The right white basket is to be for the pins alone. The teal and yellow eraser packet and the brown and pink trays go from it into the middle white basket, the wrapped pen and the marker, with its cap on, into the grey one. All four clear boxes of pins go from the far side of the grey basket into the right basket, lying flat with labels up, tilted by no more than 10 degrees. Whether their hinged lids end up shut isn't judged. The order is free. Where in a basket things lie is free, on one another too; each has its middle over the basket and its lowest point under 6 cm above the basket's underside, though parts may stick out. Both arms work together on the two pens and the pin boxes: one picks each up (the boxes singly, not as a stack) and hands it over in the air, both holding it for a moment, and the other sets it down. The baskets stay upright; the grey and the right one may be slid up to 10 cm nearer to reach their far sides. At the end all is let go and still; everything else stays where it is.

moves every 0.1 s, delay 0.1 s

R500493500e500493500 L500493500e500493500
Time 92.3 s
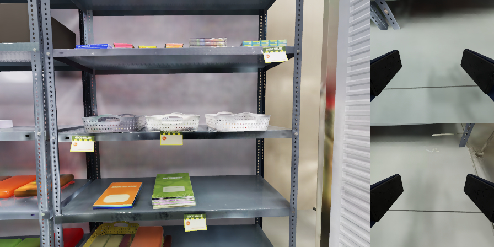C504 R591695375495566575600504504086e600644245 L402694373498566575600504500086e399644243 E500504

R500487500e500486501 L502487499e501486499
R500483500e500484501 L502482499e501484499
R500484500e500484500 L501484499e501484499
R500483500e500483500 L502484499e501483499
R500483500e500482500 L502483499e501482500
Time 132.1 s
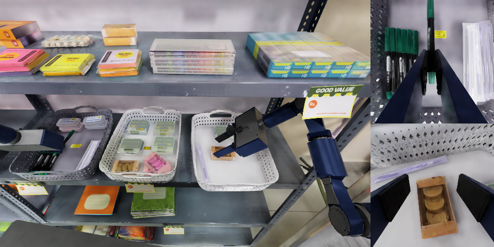C542 R532623359435575512518500598065e595598288 L388621355498586550600500504009e349595274 E510542

R495514499500490498500 L500518499505499500492
R497509500500494499500 L501518499505499501492
R499505500499496500500 L500514499503500501492
L500509499
L500504500
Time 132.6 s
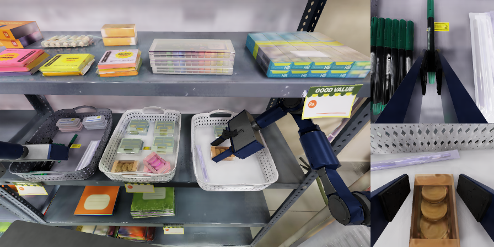C542 R530629359435576502503500600065e594593291 L388629354497582557600501504009e352602264 E510542

Le503504497
Le503504497
hold
hold
hold
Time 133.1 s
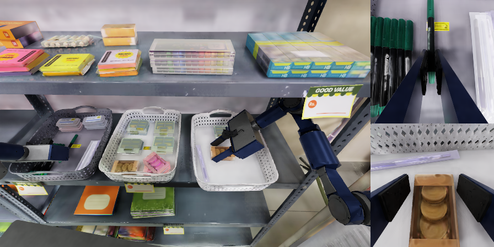C542 R530629359435576502503500600065e594593291 L388630355497582557600501504009e352604263 E510542

R500499500500500500460 L500500500501500500514
R500499500500500500460 L500500500501500500514
R500500500500500500460 L500500499500500500505
R500500500500500500460
R500499500500500500460
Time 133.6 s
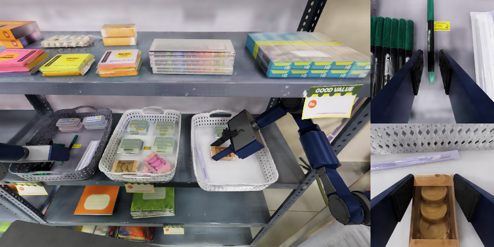C542 R530629359435576502503501600051e594593291 L388630355497582558600501505022e352604264 E510542

hold
L500497500498500500500
R500499500 L500494500496500500500
R499490501501501500490 L500487500493500499500
R499482502502501500490 L500483500489500499500
R494471509511502505490 L500484501491500500500
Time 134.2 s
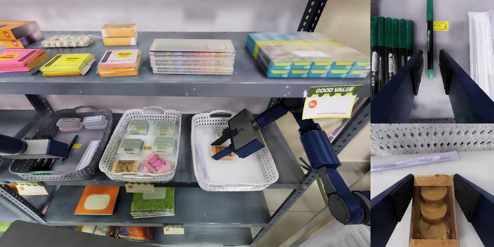C542 R530627359436576502504500600051e593594291 L388627354498587550600500504022e351600270 E510542

R488462517519503509490 L500487501494500500500
R479462522523507512490 L500494500
R472462526525511514490 L500498500
R460473520512518513490
R450483513499523512490
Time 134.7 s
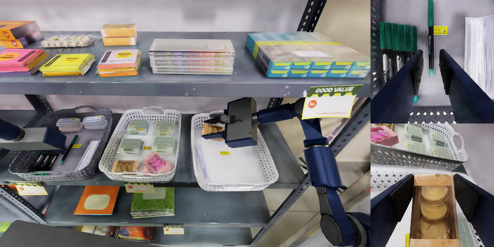C542 R519607370426555538523468592051e588603283 L388622355498590543600500504022e349593279 E510542

R443486510492525511490
R441489508488526511490
R442492507488526510490e442487484
R444494506489526509490
R457508503490521504490 Le504504502
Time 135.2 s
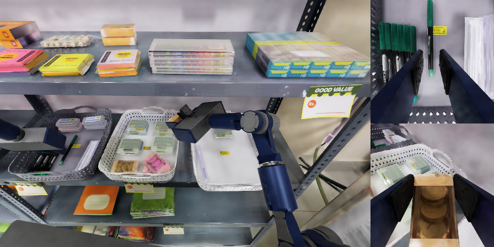C542 R489602375441551563570493572051e560603273 L388622354498590543600500505022e349593279 E510542

R469521500491517499490 Le504504502
R483525499491511496490
R493524499492504494490
R499522500492502494490
R500520499491500494490
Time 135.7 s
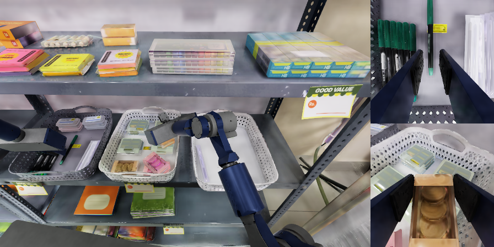C542 R477614375458564564584500555051e545594269 L388623354498591542600500505022e350594279 E510542

R500513500493500496490
R500507501496500498490
R500503500
hold
hold
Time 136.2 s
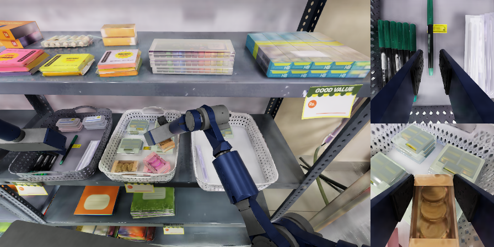C542 R477619374462572558584500555051e543588273 L388623354498591542600500505022e350594279 E510542

hold
R500499500500500500514
R500500500500500500514
R500500500500500500508
hold
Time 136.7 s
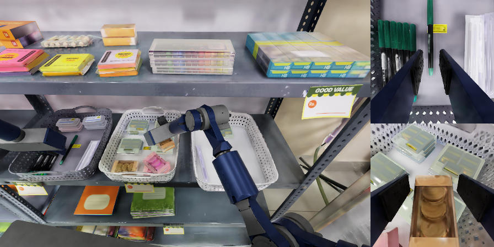C542 R477619374462572558584500555066e543588273 L388623354498590542600500505022e350594279 E510542

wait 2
R500495500502500501500
R500491500504500502500
R503483498508501504500
R507475496512502505500
R522478487509505502500
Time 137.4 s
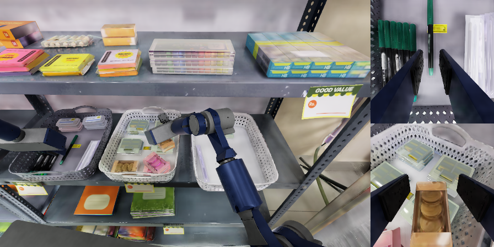C542 R478613374460564565584499554065e544593269 L388623354498590543600500505022e350594279 E510542

R536482479506508500500
R546490476498509499500
R552498473491509499500
R553498473490509499500
R553498473489510499500
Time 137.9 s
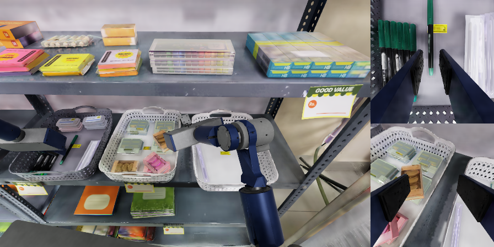C542 R500606362470565570591499541065e547603261 L388623354498590543600500505022e350594279 E510542

R553499473489510499500
R552499473489509499500
R536508478491509499500
R521518482492509498500
R500531487493508498500
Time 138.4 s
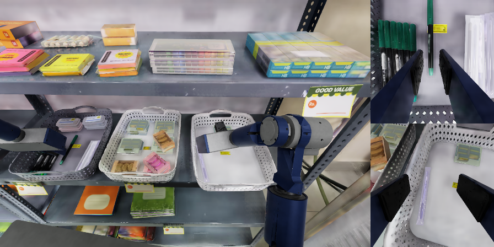C542 R526608350484578560597502523065e547604261 L388623354498590543600500505022e350594279 E510542

R493521495497505499500e504506495 Le500499501
R488525496497504498500
R487527497497505498500
R490521497497503498500
R495510499
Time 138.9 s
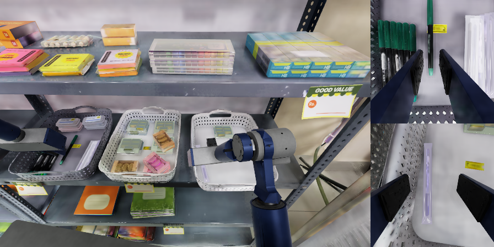C542 R521622346492583555599500513065e548607257 L388623354498590543600500505022e350594279 E510542

R499502499
hold
hold
R499503498500500500460
R498506496500500500460
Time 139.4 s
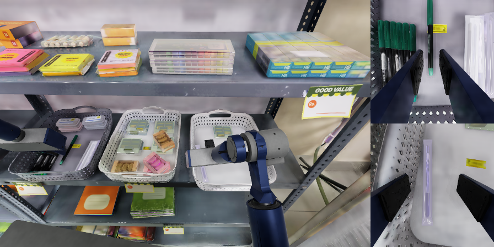C542 R521624346493584554599500512054e548607256 L388623354498590543600500505022e350594279 E510542

R498512492500500500484
R499516488
R500514490
R500510494500499501500
R500504497
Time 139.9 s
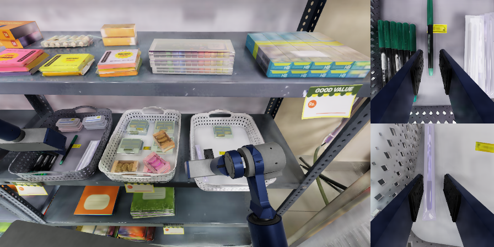C542 R520630342493584554599500513027e550611252 L388623354498590543600500505022e350594279 E510542

hold
hold
hold
R500500500500500500473 L508494502502507501512
R500500500500500500473 L515489504505514501512
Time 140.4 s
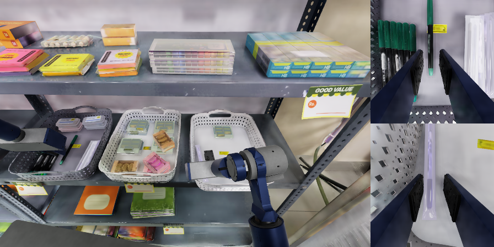C542 R520631341492583555599501513017e550612251 L389622354499590543600500502026e350594279 E510542

R500499500500500500493 L529481507510526502500
R500498500500500500493 L542473508513537503500
R500490500500500499493 L548472509516540504500
R501482500 L551473509518541505500
R503467502505493496493 L555482508521539507500
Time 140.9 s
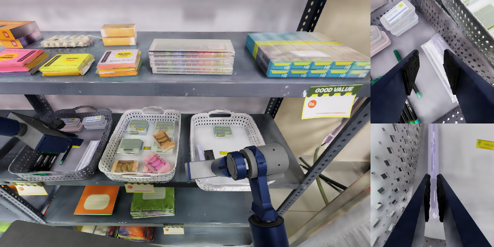C542 R520629341493584554599500513007e550611252 L409610359524579556582514445033e350594278 E510542

R505455504509486493493 L557488508524536507500
R500453509514479489493 L558492507525535508500
R495455514518474485493 L559494506526535508500
R478472522519473482493 L559492505525533507500
R461487528519472480493 L558489504524530507500
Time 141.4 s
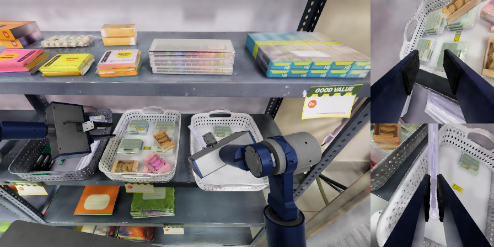C542 R518606346486571569586473544007e555609261 L441604364555558560525558422033e352598278 E510542

R453495530519470479493 L555485503522526507500
R450499532519470478493 L553483502520523507500
R452498531519472478493 L538486502514516505500
R454495530519474479493 L524490501509510502500
R467494522514482485493 L511495500505505501500
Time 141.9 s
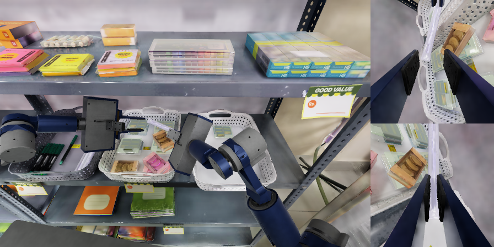C542 R492604362468551580533427560007e566608271 L466598365573546551486582445033e357596290 E510542

R480493514510489491493 L502498500
R491495507505494495493
R498498502
hold
hold
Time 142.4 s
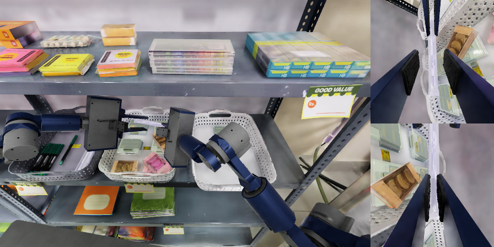C542 R484602367462545580515417554007e569603277 L468597365574545550485583447033e358596292 E510542

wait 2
L504502502
L508504504
L515507507499500499500
L520511510
L516508508
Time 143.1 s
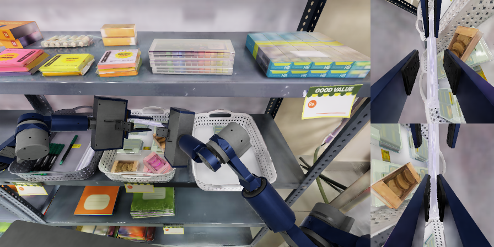C542 R484602367462545580515417554007e569603277 L473600368574545550485583446033e362598294 E510542

L511504505
L505502503
hold
hold
hold
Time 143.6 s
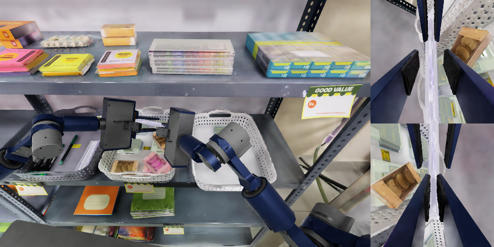C542 R484602367462545580515417554007e569603277 L477602370574545550485583446033e367601296 E510542

L500500500500500500466
L500500500500500500466
L500500499500500500490
L500500500500500500492
L500500501500499500492
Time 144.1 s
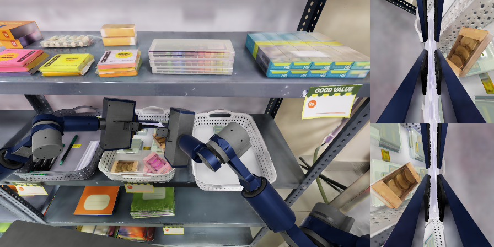C542 R484602367462545580515417554007e569603277 L477602370574545550485583446008e367601296 E510542

L500499499500500500492
hold
hold
hold
hold
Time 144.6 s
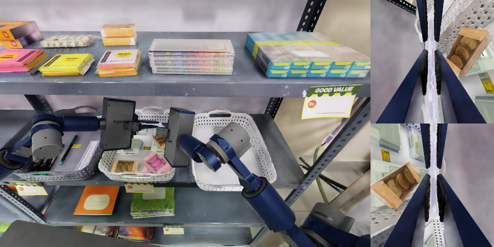C542 R484602367462545580515417554008e569603277 L477602370574545550485583446008e367601296 E510542

R500500500500500500540
R500500500500500500540
R500500500500500500540
R500500500500500500539
R500500500500500500525
R500500500500500500505
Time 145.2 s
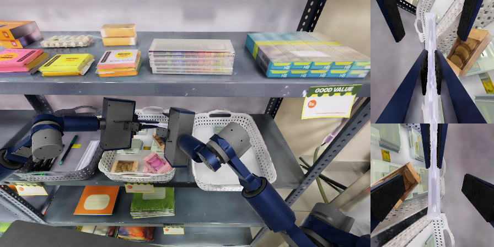C542 R484602367462546580515417554083e569603277 L477602370574545550485583446008e367601296 E510542

hold
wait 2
R502497496 L497500501
R504495492 L495500502
R513494491498504504500 L477502503495493498492
R523494493495507507500 L461504503491486495492
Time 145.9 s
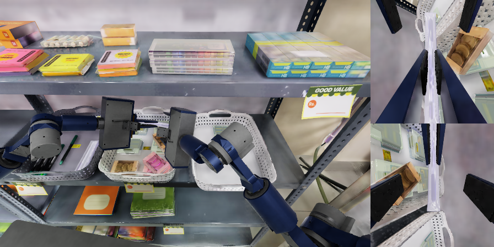C542 R486600365462546580516418554085e569604277 L474602370573545551487582445008e365601294 E510542

R536499506492514514500 L448509500485477493492
R547504519490521520500 L439511498480470491492
R552507525491523521500 L436510497478467490492
R553508527491524522500 L436508496476465489492
R553510527490525522500 L437505495475463489492
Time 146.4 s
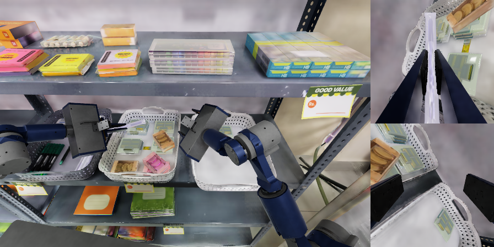C542 R508601373475549583558439554085e569609272 L443606369551555566536557426008e360605281 E510542

R552512527490525522500 L438502495475462488492
R549520524489526521500 L440508495479461487492
R545529522486527520500 L442516494482459487492
R541533519485526519500 L447526493486458488492
R539535518485525519500 L451533492490457489492
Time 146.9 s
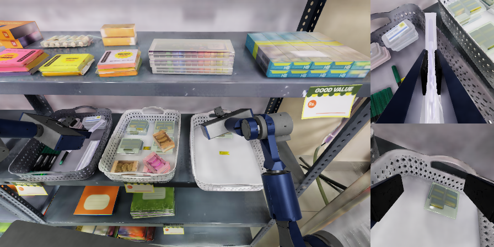C542 R535613387494562578596481522085e562606272 L410612366515574566592513464008e362607281 E510542

R528526513489518513500 L465527493494469492492
R517515508493511508500 L479518496496481495492
R507507504497505504500 L490508498498490498492
L498501499e506504500
Le504503499
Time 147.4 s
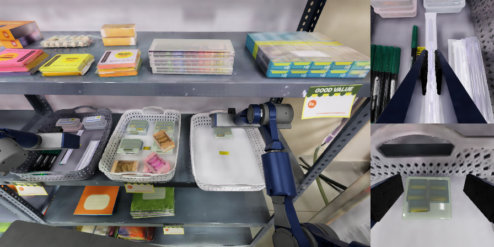C542 R547623392501573568600500499085e559599277 L396623363496579561600501505008e368613278 E510542

hold
hold
hold
R498502500 L500503500
R495505499 L500507501
R494511499 L500513500500501499492
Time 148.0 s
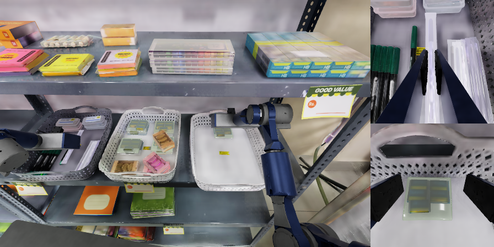C542 R546624392500573569600500499085e559600277 L396623363496579562600501505008e369614277 E510542

R494516499 L500517500
R497514498 L499514499
R499510498 L499509500
R500505500 L500504500
Le505503499
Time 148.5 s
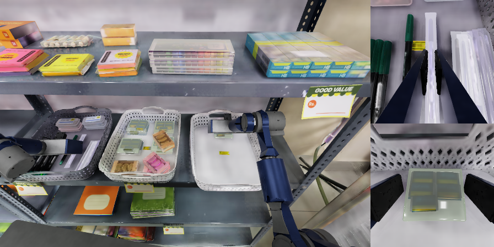C542 R544630392500573569600500500085e559602275 L396630363498579562600500504008e369617271 E510542

Le504502500
hold
hold
hold
R500500500500501501460 L500500500500500500514
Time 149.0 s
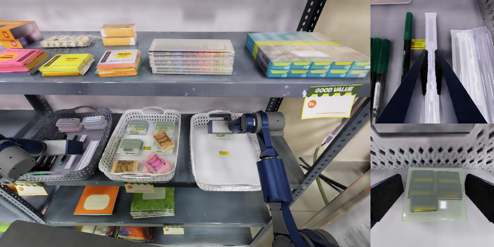C542 R544630392500573568600500500085e559602275 L396630363498579562600500504008e370617271 E510542

R500500500500501501460 L500500500500500500514
R500499500500500500460 L500500500500500500505
R500499500500500500460
R500500500500500500460
hold
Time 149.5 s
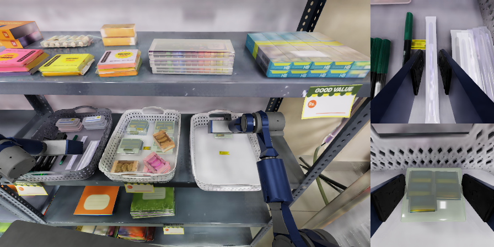C542 R544630392500573569600501499075e559602275 L396630363498579562600500504021e370617271 E510542

L500497500
R500498500 L500494500
R499490499 L500488500
R499483499 L500482500
R490473496503498500490 L500484501
R481465492507497499490 L500489501
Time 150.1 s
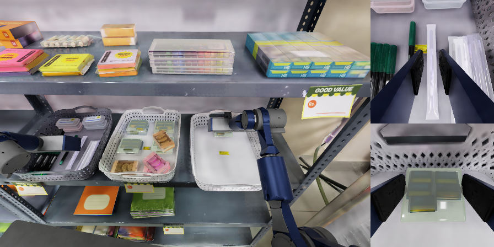C542 R543625391500573569600500499075e558601274 L396625363498579562600500504021e370616275 E510542

R470463487512496499490 L500494500
R462462484516494500490 Le506503502
R455472491513492500490 Le507504501
R450482498509492500490
R447491507504491500490
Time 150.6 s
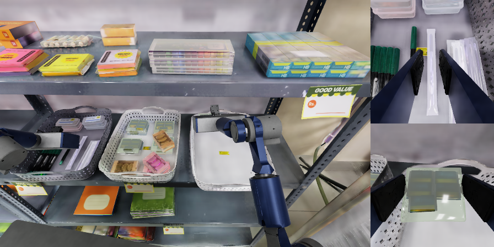C542 R524607386492555583599499510075e553604268 L396622363498579562600500504021e371615278 E510542

R444498513501490500490
R443499515500490501490
R442499516500490501490
R447504513499491500490
R452509510498492500490
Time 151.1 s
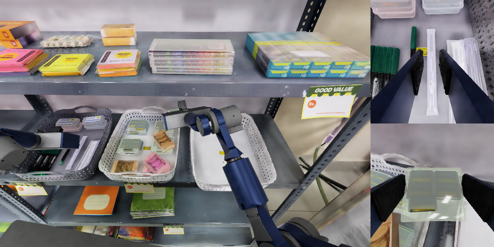C542 R493608392477554581596499528075e548593273 L396622363498579562600500504021e371615278 E510542

R468510507497494500490
R481510503497496500490 Le507503501
R491505501 Le507503500
hold
hold
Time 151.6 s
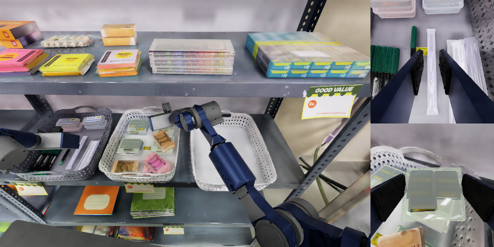C542 R480613394470558576593500536075e545583278 L396622363498579562600500504021e373616278 E510542

hold
hold
R501503500498500499490 L498495505504492498534
R501508500496500499490 L495489511508485496534
R500514500494500498490 L491480520515472493511
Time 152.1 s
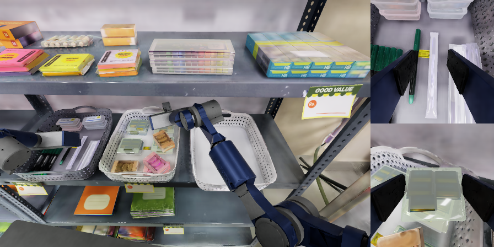C542 R481614394471559575593501536075e545581279 L395621365494576565599498513050e376617279 E510542

R500519500492500496490 L488473527520459490500
R501513501494500497490 L485480532519455490500
R501507501496500498490 L483488536517453490500
R500504500 L483495537509454493500e567484545
L485501538501456495500e565465557
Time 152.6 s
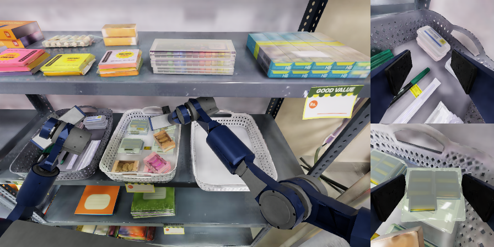C542 R480621394474568568593500536075e545570284 L386613381449559563558470575055e399619292 E510542

L488502532489462498500
L494499516487480500500
L497496515488485500500
L495501512486484500500
L497497509487487500500
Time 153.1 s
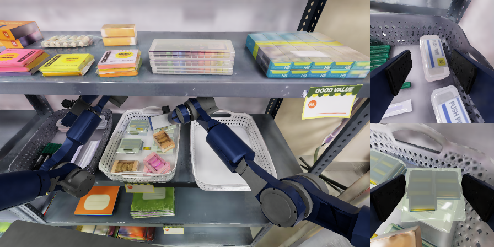C542 R481621394474568568593500536075e545569284 L380615393427567517510486599055e420595318 E510542

L497497510487488500500
L499497506493493500500
L501494502e503476506
L501498500
hold
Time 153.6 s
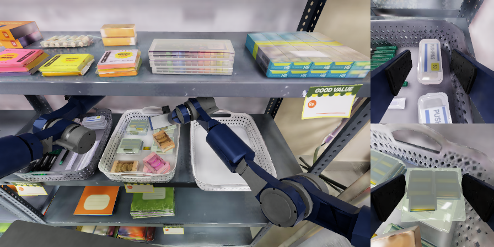C542 R480621394474568568593500536075e545569284 L379614396427568497496500600055e424570328 E510542

hold
R500500501500500500514 L501503500500500498500
R500500500500500500511 L500508500500500496500
R500497500501500501506 L499515499500500493500
R500494500503500501500 L498521499500500491500
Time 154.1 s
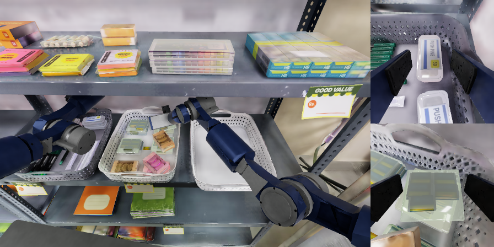C542 R481620394474568569593500536087e545570284 L379617396430571497496500600055e424571328 E510542

R500488500506500502500 L498517499500500493500
R499484500508500503500 L499511499500500495500
R500487500507500503500 L500506499
R500491500505499502500
R500496500
